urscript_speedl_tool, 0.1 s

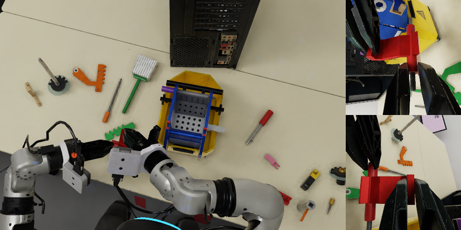R -99 758 217, -61 44 66, 25 -68 69, 8. L -144 798 197, 89 35 30, -21 88 -42, 12. Camera 942, 0 95 32, 100 0 0

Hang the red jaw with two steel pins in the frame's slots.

speedl(in_tool([-0.003, 0.003, 0.001, -0.01, -0.01, -0.02]), a=5) # right
rq_move(255) # right
speedl(in_tool([0.008, -0.014, 0.002, 0.09, 0.02, 0.02]), a=5) # left
rq_move(255) # left
